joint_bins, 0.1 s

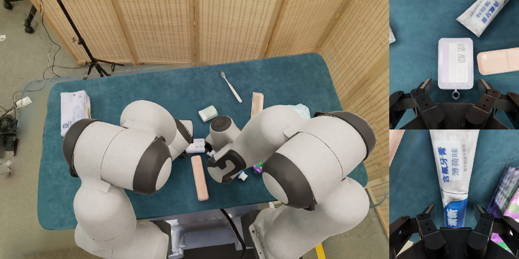R joints 38 6 -10 -164 -7 155 -54, 256 -125 23, -19 -18 -97, 68 -73 0, 64. L joints -22 15 -7 -150 -62 163 81, 368 56 21, -3 -30 -95, -100 6 1, 79. Camera -27 37 1142, 38 -2 -92, -10 -99 -2

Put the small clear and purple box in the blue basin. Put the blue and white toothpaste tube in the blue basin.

128 129 128 129 128 128 128 193 128 128 128 128 128 128 128 237
